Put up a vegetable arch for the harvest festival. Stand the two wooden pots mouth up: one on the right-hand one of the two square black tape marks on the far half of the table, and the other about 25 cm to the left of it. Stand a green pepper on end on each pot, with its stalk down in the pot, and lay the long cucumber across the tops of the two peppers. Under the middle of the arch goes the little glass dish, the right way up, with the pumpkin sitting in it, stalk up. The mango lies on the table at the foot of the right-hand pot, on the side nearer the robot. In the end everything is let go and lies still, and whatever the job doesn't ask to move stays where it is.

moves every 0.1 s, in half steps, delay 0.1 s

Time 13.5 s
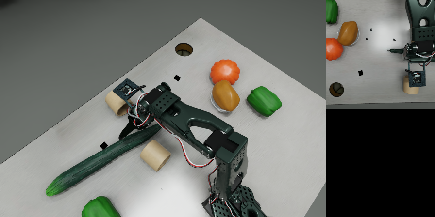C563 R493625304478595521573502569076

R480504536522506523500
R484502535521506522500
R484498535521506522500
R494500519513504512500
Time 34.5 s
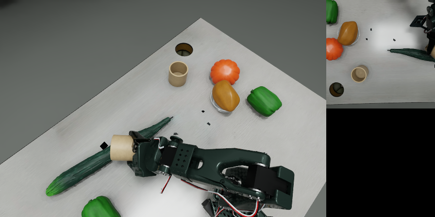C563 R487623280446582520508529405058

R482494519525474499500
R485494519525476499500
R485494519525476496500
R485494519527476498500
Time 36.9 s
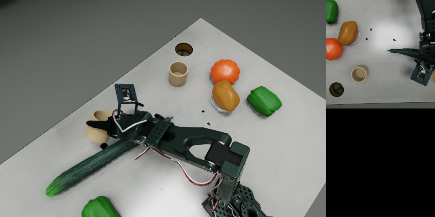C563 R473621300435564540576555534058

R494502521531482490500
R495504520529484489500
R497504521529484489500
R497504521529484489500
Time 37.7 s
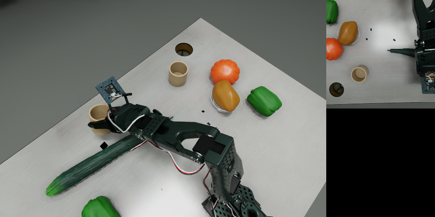C563 R471623308433557548567518572058

R499516521529486489500
R499524518524490492500
R501526514515494495500
R502522510510496495500
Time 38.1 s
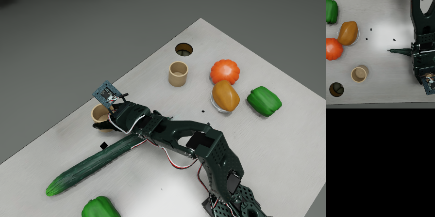C563 R471628310433554550560500580058

R500512508508498497500
R500510508
R500512506
R502514504
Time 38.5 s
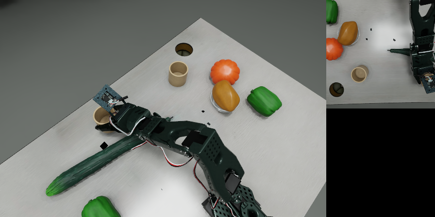C563 R471631311433554551559497581058

R502512504
R502514504
R502508504
R502506504
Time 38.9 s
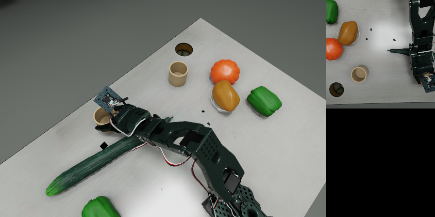C563 R470632311432552552559497581058

R503506503
R503506503
R503506503
R503504503
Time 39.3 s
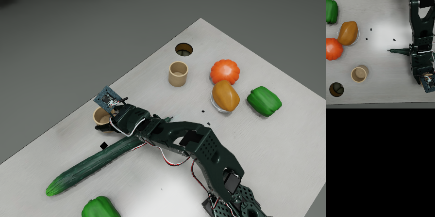C563 R470632311431551552559497581058

R504504501
R504504501
R503504503
hold
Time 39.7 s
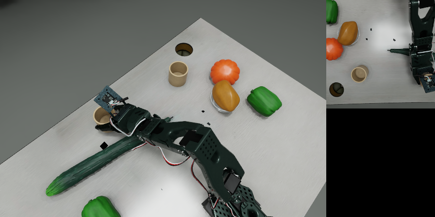C563 R470632312431551552559497581058

hold
R503502500501500499519
R503502500501500499519
R499498499500500500513
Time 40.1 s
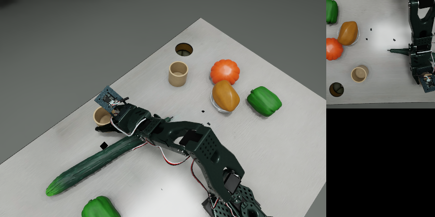C563 R471632312432551553559496580074

R497496497
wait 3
R502500504
R507500510500504500500
R515474498
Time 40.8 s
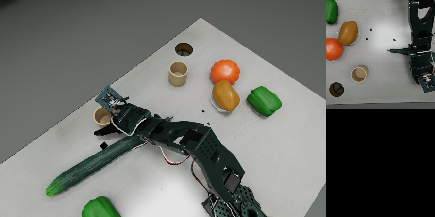C563 R471632312432551553560496580076

R522448488
R511438461489498500500
R506450437477494495500
R490468428472492495500
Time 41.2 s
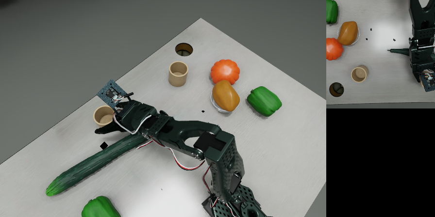C563 R474621306433556549559501580076

R479482429470494497500
R482494429467494494500
R486494427469496493500
R490494458483498495500
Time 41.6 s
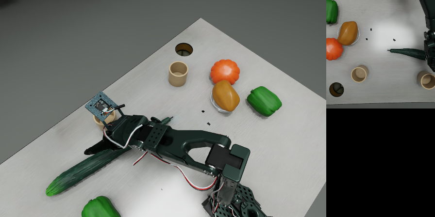C563 R472621291436570531558518579076

R495496458484498494506
R498498438474500490506
R495496452483498492500
R501494455484498491500
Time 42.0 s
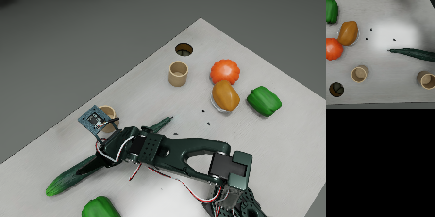C563 R471621281440578521559525577081

R509498437477502487500
R504496452486500492500
R509496454487500488507
R517498440479504481507
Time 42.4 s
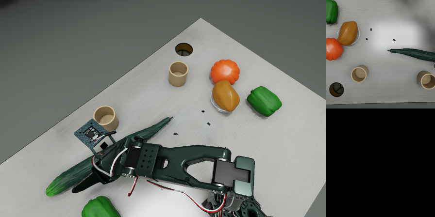C563 R474621271450586511564528572084

R509494452487500488500
R513496460490500488500
R519498455487504485500
R519496455490502488500
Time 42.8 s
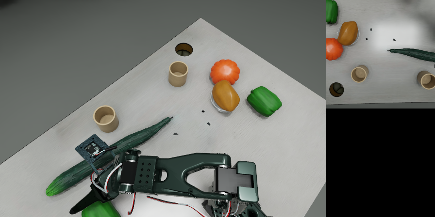C563 R477622261461592503569527567088

R512496473494502492500
R509502478495500490500
R511506480495502490500
R511506480497500492500
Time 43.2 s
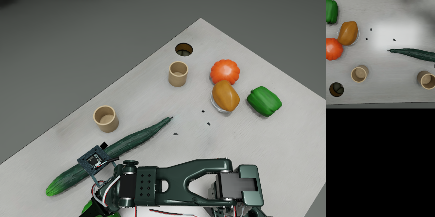C563 R479621256466594500571526565088

R509506484497500492500
R508506486498500493500
R509506487498502493500
R509506487498502493500
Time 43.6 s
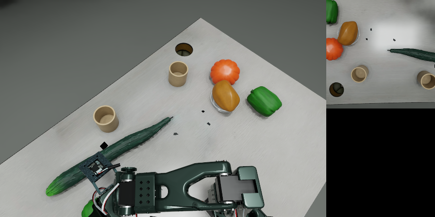C563 R481622254470595499573524564088

R509508487498500493500
R507506490500500494500
R504504496
R503502497
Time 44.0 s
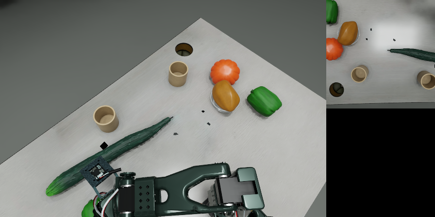C563 R482623252471596498574523563088

hold
hold
R501504499
R501502499
hold
